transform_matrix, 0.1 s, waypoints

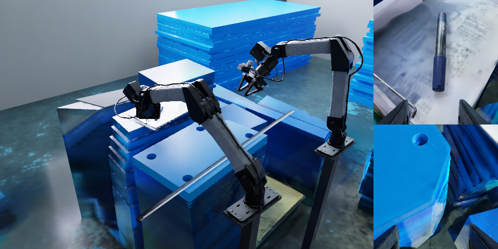R 370 -74 837, 22 70 -68, 95 -32 -2, 58. L 591 276 749, 54 -58 -61, -71 -71 4, 42. Camera -460 954 1401, 67 -56 -49, -64 -77 0
right matrix: 0.233 0.947 0.221 0.370 0.642 -0.321 0.697 -0.074 0.730 -0.021 -0.683 0.837; gripper: 0.058
left matrix: 0.456 -0.706 0.542 0.591 -0.409 -0.707 -0.577 0.276 0.791 0.042 -0.611 0.749; gripper: 0.042

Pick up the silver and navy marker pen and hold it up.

right matrix: 0.230 0.948 0.219 0.370 0.637 -0.317 0.703 -0.075 0.736 -0.022 -0.677 0.837; gripper: 0.059
left matrix: 0.396 -0.745 0.538 0.593 -0.429 -0.668 -0.609 0.268 0.812 0.010 -0.584 0.758; gripper: 0.041
